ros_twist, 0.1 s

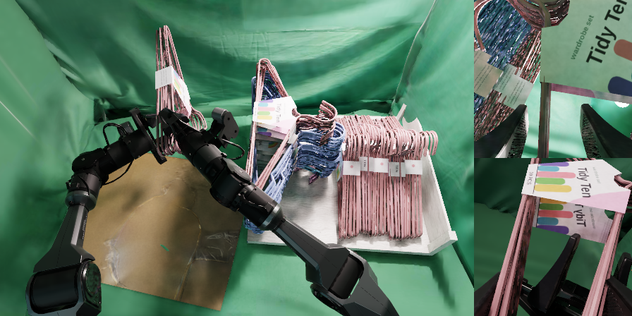R 431 197 390, 76 64 -10, 6 -22 -97, 68. L 470 213 347, 66 -75 -7, 39 26 88, 41. Camera 2 3 910, 54 8 -84, 3 -100 -8

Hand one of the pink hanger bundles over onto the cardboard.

right_twist: {linear: {x: 0.000, y: 0.000, z: 0.000}, angular: {x: 0.00, y: 0.00, z: 0.00}}
right_gripper: {position: 0.027}
left_twist: {linear: {x: 0.000, y: 0.005, z: 0.003}, angular: {x: 0.00, y: 0.00, z: 0.00}}
left_gripper: {position: 0.000}
